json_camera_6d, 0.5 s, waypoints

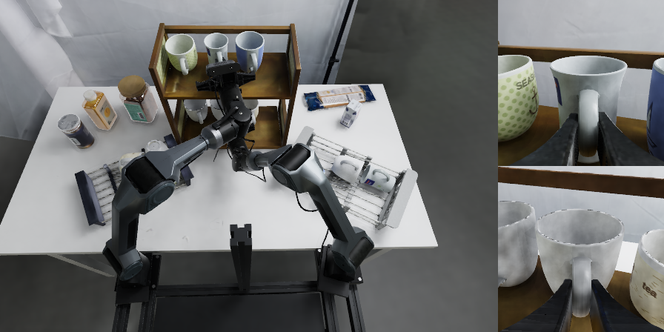R -80 -169 1036, -29 -71 64, 95 -26 14, 13. L -81 -293 812, -25 -84 49, 97 -22 12, 13. Camera 900, 0 -49 -87
{"right": {"position": [-0.080, -0.169, 1.036], "rotation": [-0.069, -0.652, -0.755, 0.955, -0.263, 0.140], "gripper": 0.013}, "left": {"position": [-0.081, -0.293, 0.812], "rotation": [-0.011, -0.501, -0.865, 0.968, -0.223, 0.117], "gripper": 0.013}}

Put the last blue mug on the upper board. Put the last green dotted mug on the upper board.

{"right": {"position": [-0.080, -0.166, 1.039], "rotation": [-0.074, -0.660, -0.748, 0.955, -0.264, 0.138], "gripper": 0.046}, "left": {"position": [-0.080, -0.291, 0.814], "rotation": [-0.009, -0.507, -0.862, 0.968, -0.219, 0.119], "gripper": 0.046}}
